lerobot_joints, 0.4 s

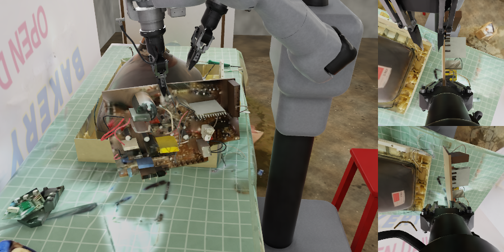R joints -108 -62 114 124 10 7 -70, 340 54 414, 41 22 -89, -27 96 12, 36. L joints 108 60 -86 -97 -37 -18 84, 408 123 354, -13 6 -99, -36 93 10, 7. Camera 254 1072 843, 7 -84 -53, -100 -8 0
{"right_j1.pos": -108.3, "right_j2.pos": -61.6, "right_j3.pos": 113.6, "right_j4.pos": 123.7, "right_j5.pos": 10.1, "right_j6.pos": 7.1, "right_j7.pos": -70.2, "right_grip.pos": 41, "left_j1.pos": 107.9, "left_j2.pos": 59.5, "left_j3.pos": -85.9, "left_j4.pos": -96.5, "left_j5.pos": -37.5, "left_j6.pos": -18.3, "left_j7.pos": 84.3, "left_grip.pos": 8}

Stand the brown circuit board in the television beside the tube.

{"right_j1.pos": -106.1, "right_j2.pos": -65.6, "right_j3.pos": 112.1, "right_j4.pos": 120.1, "right_j5.pos": 10.1, "right_j6.pos": 10.5, "right_j7.pos": -67.4, "right_grip.pos": 41, "left_j1.pos": 103.5, "left_j2.pos": 62.0, "left_j3.pos": -80.4, "left_j4.pos": -96.3, "left_j5.pos": -40.2, "left_j6.pos": -20.8, "left_j7.pos": 81.0, "left_grip.pos": 0}
